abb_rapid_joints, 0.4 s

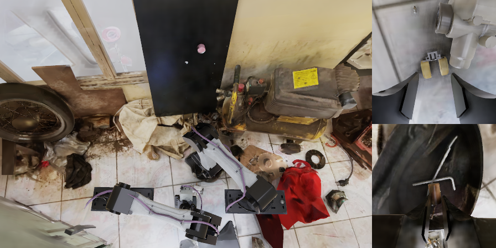R joints 41 192 69 42 28 72, 200 -126 56, 41 -27 -87, -55 -84 0, 19. L joints -106 198 83 22 -32 -106, -2 2 21, 52 -11 -84, -5 -99 10, 56. Camera -43 20 1324, 36 0 -93, 2 -100 1
T_ROB_R: MoveAbsJ [41.0,192.2,68.7,42.2,28.3,72.1], vmax, fine, tool0;
T_ROB_R: g_MoveTo 19.0;
T_ROB_L: MoveAbsJ [-106.4,198.2,83.3,22.3,-32.3,-105.9], vmax, fine, tool0;
T_ROB_L: g_MoveTo 56.0;

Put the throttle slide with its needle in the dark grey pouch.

T_ROB_R: MoveAbsJ [41.3,195.1,71.9,41.2,28.3,72.3], vmax, fine, tool0;
T_ROB_R: g_MoveTo 0.0;
T_ROB_L: MoveAbsJ [-106.3,198.5,83.7,21.2,-34.3,-106.0], vmax, fine, tool0;
T_ROB_L: g_MoveTo 56.3;
